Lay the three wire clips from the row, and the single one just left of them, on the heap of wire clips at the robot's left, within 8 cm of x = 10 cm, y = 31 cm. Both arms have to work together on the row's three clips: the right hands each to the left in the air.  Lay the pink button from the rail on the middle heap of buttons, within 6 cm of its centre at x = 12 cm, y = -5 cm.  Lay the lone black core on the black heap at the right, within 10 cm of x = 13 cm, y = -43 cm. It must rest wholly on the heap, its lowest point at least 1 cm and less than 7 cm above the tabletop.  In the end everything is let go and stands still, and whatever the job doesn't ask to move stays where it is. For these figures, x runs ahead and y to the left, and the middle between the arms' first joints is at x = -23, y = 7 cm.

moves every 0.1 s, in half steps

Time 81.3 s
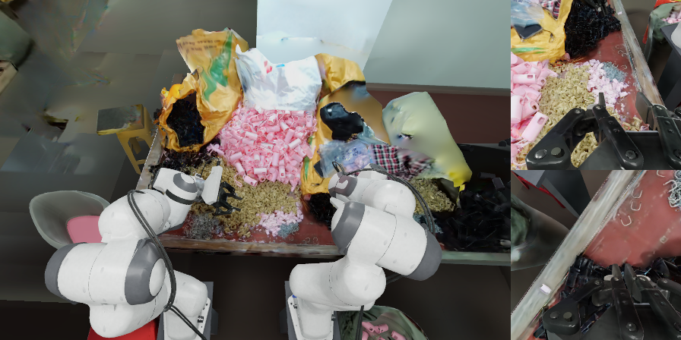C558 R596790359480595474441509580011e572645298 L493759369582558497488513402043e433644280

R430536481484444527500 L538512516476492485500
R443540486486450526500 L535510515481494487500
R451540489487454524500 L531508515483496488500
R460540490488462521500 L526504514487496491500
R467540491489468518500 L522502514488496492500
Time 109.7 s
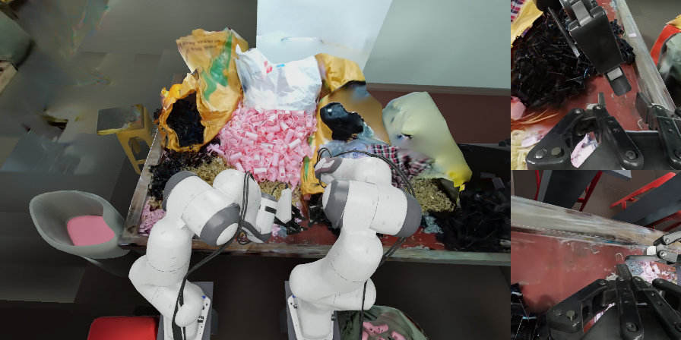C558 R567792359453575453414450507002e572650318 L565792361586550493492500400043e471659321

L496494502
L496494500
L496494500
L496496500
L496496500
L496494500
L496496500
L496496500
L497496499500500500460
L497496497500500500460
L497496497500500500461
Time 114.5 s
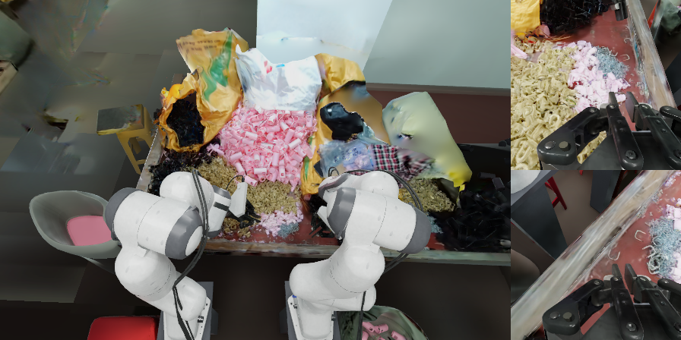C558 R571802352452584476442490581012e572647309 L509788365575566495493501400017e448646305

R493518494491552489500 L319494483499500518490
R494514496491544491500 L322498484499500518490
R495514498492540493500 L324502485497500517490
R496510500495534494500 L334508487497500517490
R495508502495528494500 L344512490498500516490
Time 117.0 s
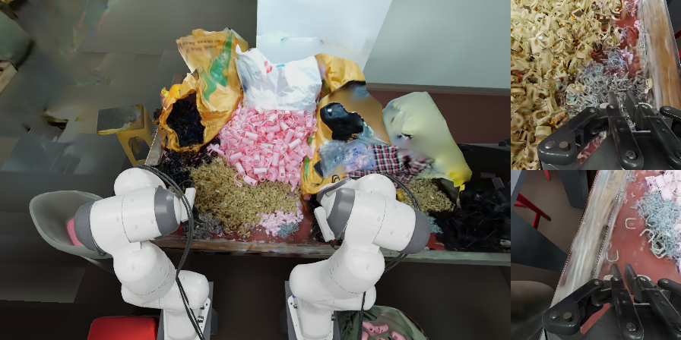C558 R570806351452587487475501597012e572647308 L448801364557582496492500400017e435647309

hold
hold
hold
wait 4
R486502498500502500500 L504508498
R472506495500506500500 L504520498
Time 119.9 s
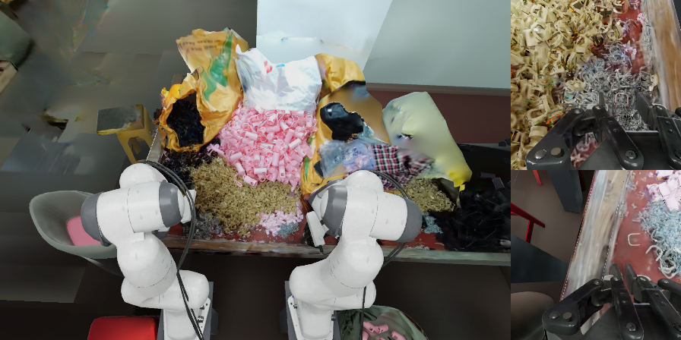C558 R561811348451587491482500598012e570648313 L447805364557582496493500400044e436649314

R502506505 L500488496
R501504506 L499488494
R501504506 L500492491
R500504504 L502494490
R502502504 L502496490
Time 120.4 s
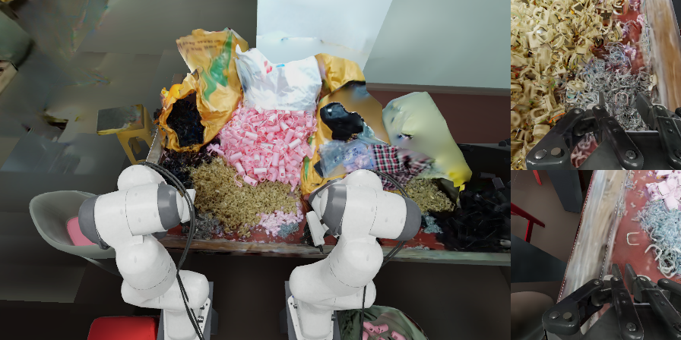C558 R561812349451587491482500598012e570648314 L447804364557582496493501400044e435648313

L504498494
hold
hold
hold
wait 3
R500502500500500500488 L510488502497498499500
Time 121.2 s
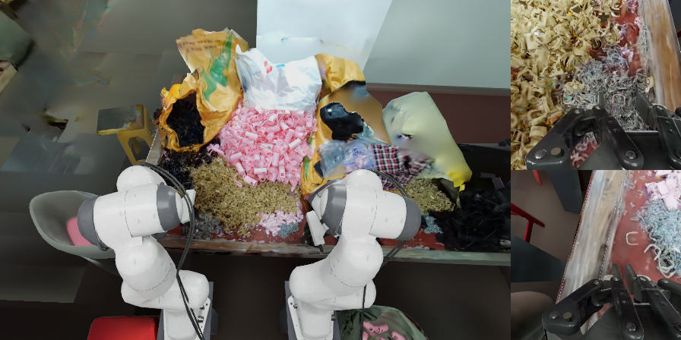C558 R561812349451587491482500598011e570648314 L448803363558582496493500400044e435648311

R500502500500500500488 L521474502497496497500
R502500499500500500491 L544456504496492495500
L563446504495490494500
R501496497 L592440500493488490500
R501496497 L613438497492486488500
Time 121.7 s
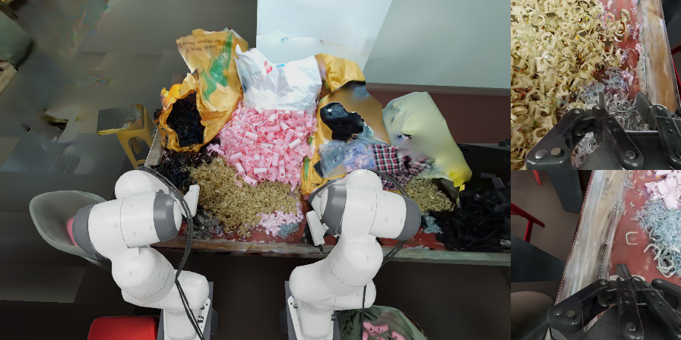C558 R561812349451587491482500598000e570649314 L457796364562579495498495400044e436646305

R501496497 L629442499492482486500
R501496497 L641446500491480484500
R503490497 L647454499489478485500
R504484498 L648460501488478483500
R509466505497504499499 L648466501488478483500
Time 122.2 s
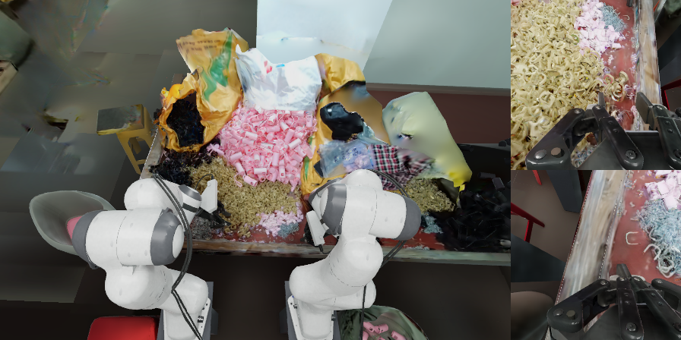C558 R562812349451587491481500598000e570648314 L483786364570572496508487401044e439644297

R515450513495508498499 L648472503486478484500
R515442519486530498499 L647478504486480484500
R511438524477550497499 L647482510487480486500
R507440525466570498499 L648490516485480487500
R505442526460580498499 L649498518483480488500
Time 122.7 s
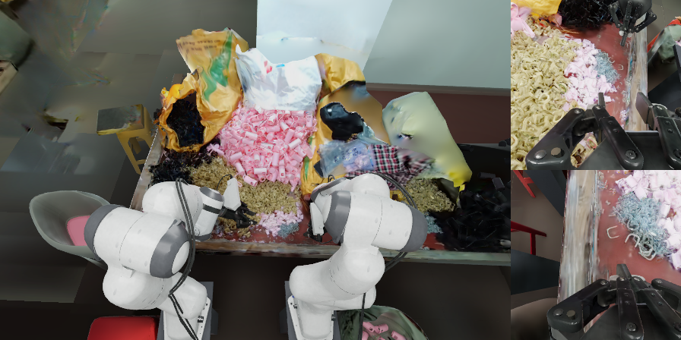C558 R565806354452587492506512599000e570646307 L511779362578562498516476404044e444644296

R504446529455588498499 L647512519484480490500
R505446531453592497499 L645520520482480490500
R505448531451594498499 L641528520482482490500
R503448531451594498499 L634534520483484492500
R502450528453588499499 L624540521486484493500
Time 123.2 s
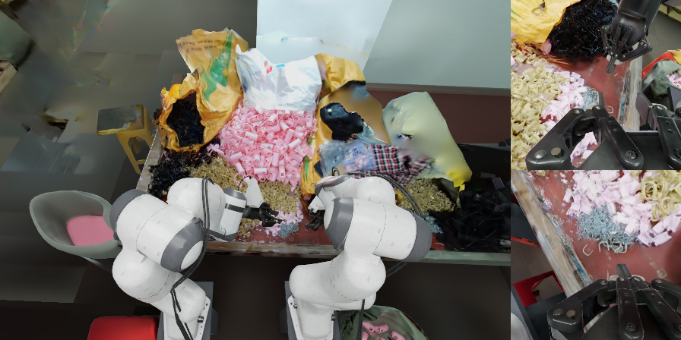C558 R566799362452587496559536572000e570645303 L536777362585553499521465409044e452646303

R501452526454584501499 L617544521486484493500
R501456522459576501499 L608548519487486495500
R500458520461570502499 L598550517488488499500
R499460513466560502499 L587552518492490501500
R498462510468554501499 L580552516495492502500
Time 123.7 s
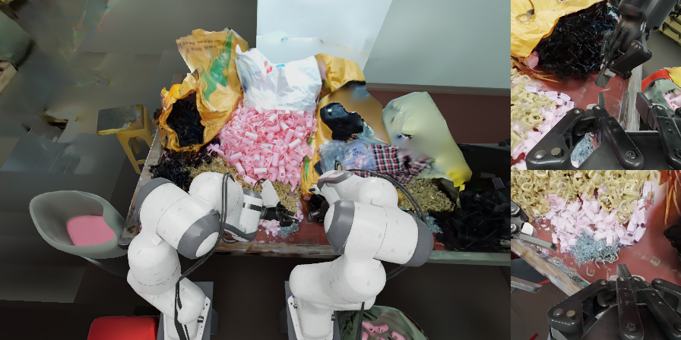C558 R567794368451587499584547528000e569645300 L553780363588548499523457413044e460651312

R498464505472546502499 L568552515497492503500
R496466502477538502499 L560552512500494504500
R497468497481528502499 L549550511501494506500
R497470493486522502499 L542548510502496505500
R496474491490514502499 L533544509502496505500
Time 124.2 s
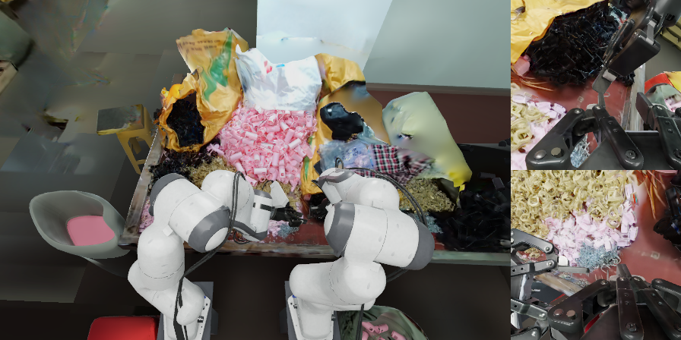C558 R568792370451587500587549506000e569644299 L562783364588548499523455414044e465654316

R495478489492508501499 L526542508502496505500
R495480489495504502499 L518538510502496505500
R494482487495502502499 L514534507504496505500
R494482487 L511532506505494506500
R496482491 L509530505505494506500
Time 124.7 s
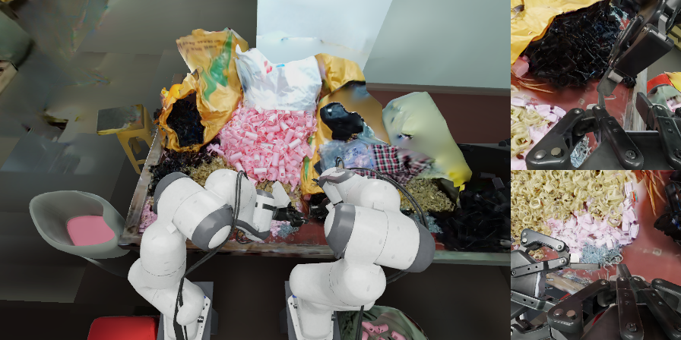C558 R567790369450587500587550501000e569644297 L564785364588548499523455414044e467656318

R498486495 L508530503504496505500
R498492495 L508528503502496505500
R498500495 L508526503
R499504494 L506518504
R500506496 L503510503
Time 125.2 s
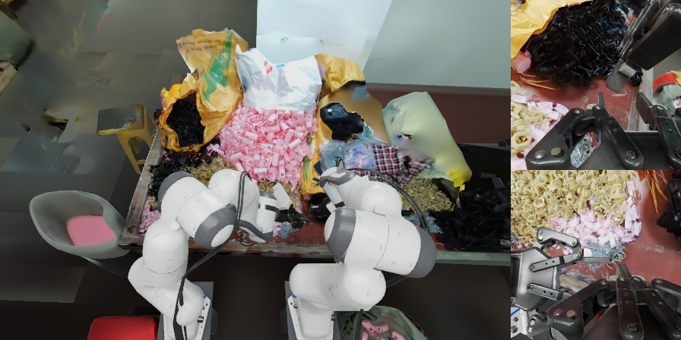C558 R567789369450586499586550501000e569644295 L565788365587550501526456414044e468657319

R502504499 L502502504
hold
L498496501
L497496499
L497496499
L497496499
L497496499
L497496499
L497496499
L497496499
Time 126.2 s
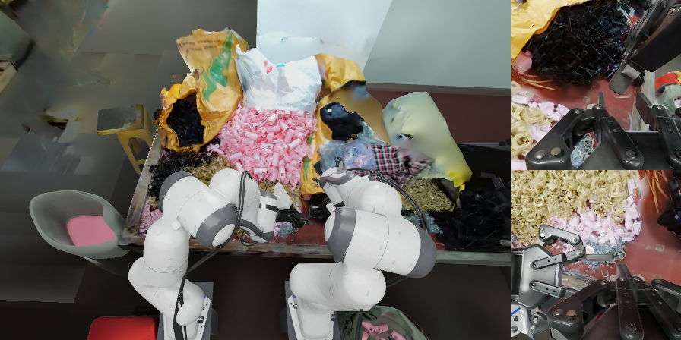C558 R567789368450586499586550501000e569644295 L565789365586550501526457414044e469658320

L497496499500500500460
L497496499500500500460
L497496499500500500460
L497496499500500500470
L497498499500500500479
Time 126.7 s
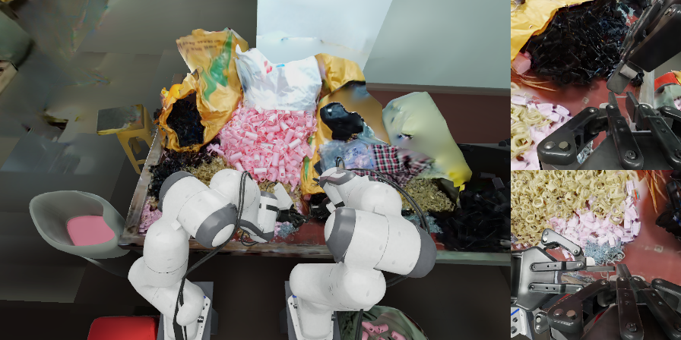C558 R567789368450587499587550501000e569644295 L566789365587550501526457414018e469658320

L496500500500500500483
L496500500500500500483
L496500500500500500483
L496500500
L496500500
L496500500
L496498500
L496498502
L496498502
L496498502
L496498502
L496498502
R500500500500500500514 L496498502
R500500500500500500505
R503500501
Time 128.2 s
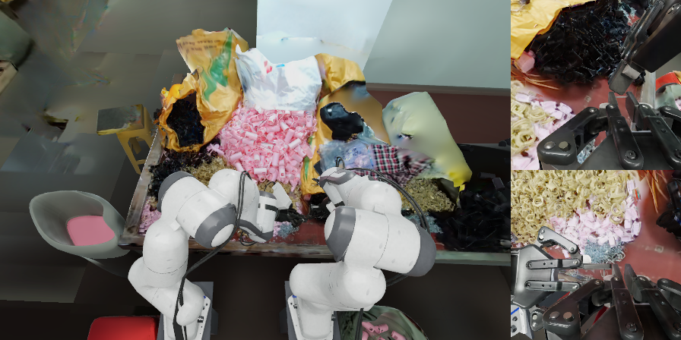C558 R567789368449586499586551501008e569644296 L564789365586550502527457414018e468657320

R501498502500500500495 L505500496
R509496505 L506500495
R510492508 L506500495
R514486511 L506500495
R518480516 L506500495
R522474519 L506500495
R523470522 L505502496
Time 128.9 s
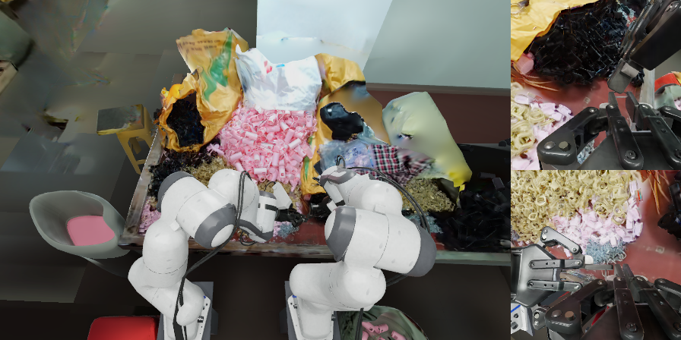C558 R568788369449586498586551503006e569644296 L565788365587550502526457414018e468657319

R543472518503500497521 L489500494
R552476507504496498521 L476496496
R549480493509474496518 L447488495503502503490
R545484484517454494509 L424480497506504504490
R545486478525432493500 L388474496510508508490
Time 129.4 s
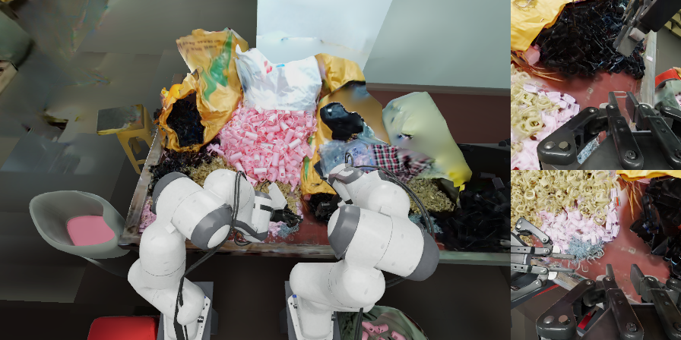C558 R579786371455589498587545519027e570644295 L557788365585552501527459413018e465655317

R545486473530418493500 L361470493514512511490
R549484471530408493500 L339472489517514512490
R550484469530404493500 L326472484517516514490
R551482468529400496500 L321478482520516515490
R549484467527400497500 L320480481520518515490
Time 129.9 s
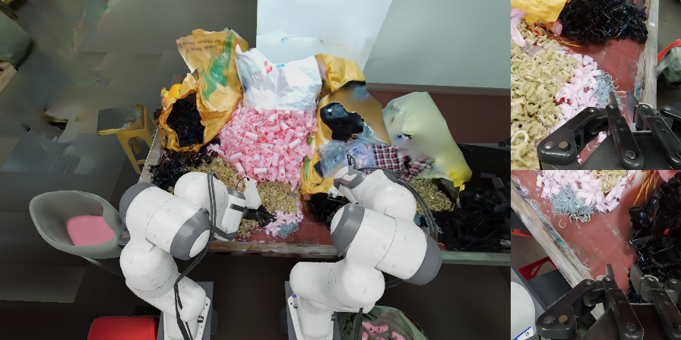C558 R591786366464593492562530573027e571644294 L526786365579561499522470407018e453648307

R551484466525398497500 L322484480520518515490
R551486466523398498500 L324488481520520515490
R550488464522398499500 L328494484520520515490
R548490465518398501500 L329496485519520513490
R551494466516396502500 L330502489519520513490
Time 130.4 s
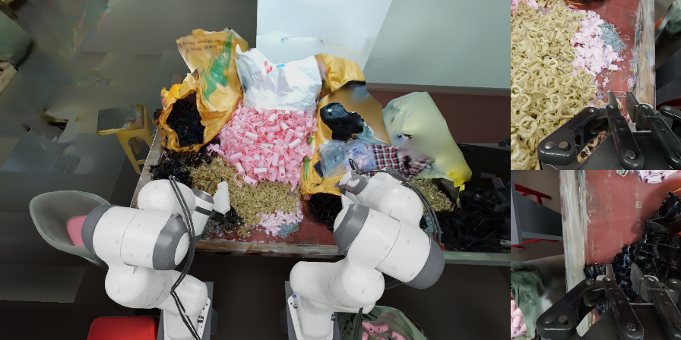C558 R603786359474595484503517599027e573644294 L490787361571570497513483402018e441644297

R551496466514396502500 L329506492519520513490
R551500468513396505500 L337512495519520513490
R552506470511398506500 L345516498517520514490
R551512472509402505500 L361520499515520513490
R548516476507404506500 L374524502514518511490
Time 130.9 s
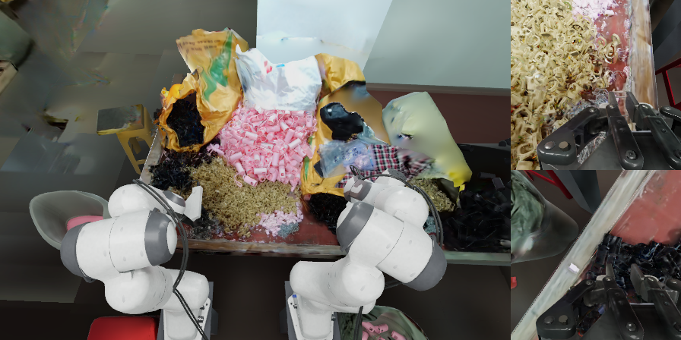C558 R614787353484596478441509580027e574644294 L460791358563577497503494400018e435644294

R543518478504412505500 L391530506511516510490
R540518482502416505500 L402538507509516509490
R536518483501424506500 L419544510506514508490
R534518487501428506500 L429548517506512508490
R530520489501436506500 L446548522504510509490
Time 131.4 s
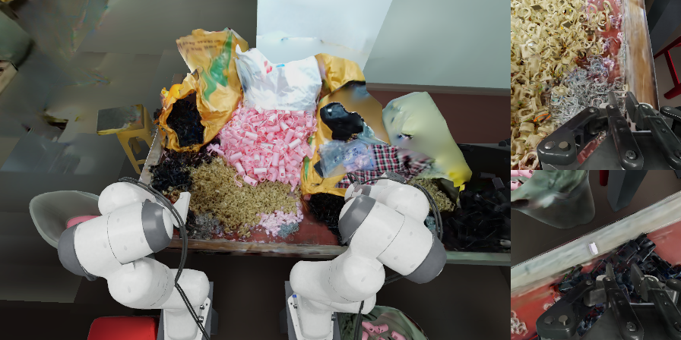C558 R622792348492596472409504541027e576645298 L446795356561580497496499400018e433644297

R526520490500442504500 L458546523502510510490
R521518493500450504500 L468536526501506508490
R517516494500454504500 L475526527502504505490
R512514497500462504500 L479518527502502505490
R511512500499468503500 L482514528
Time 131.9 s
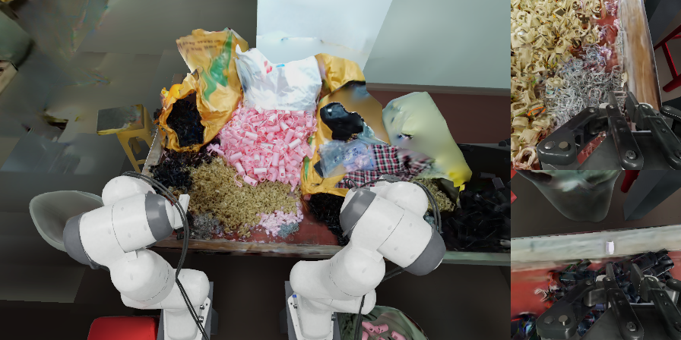C558 R626795345497595469401501511027e578646302 L444799355559581495492499400018e433646303

R507508501501474502500 L483510530
R506506504501480502500 L483510530
R504502505503486501500 L487510524
R502498505504492498500 L492510517
R501496506 L497508508
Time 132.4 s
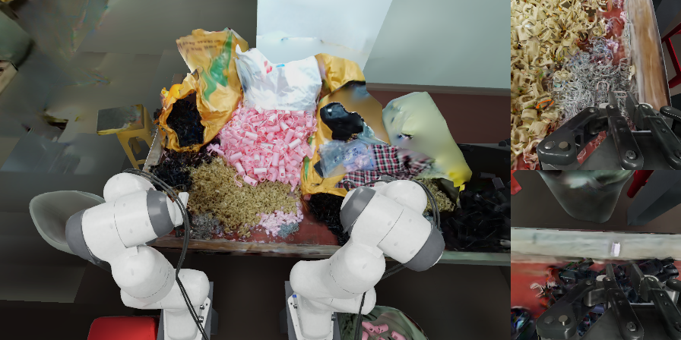C558 R627797345499595468400499501027e578647304 L441800358557582495492500400018e433646305

R499494507 L502504504
R497494508
R496494506 L504496500
R495494504 L504496500
R495494502 L502496499
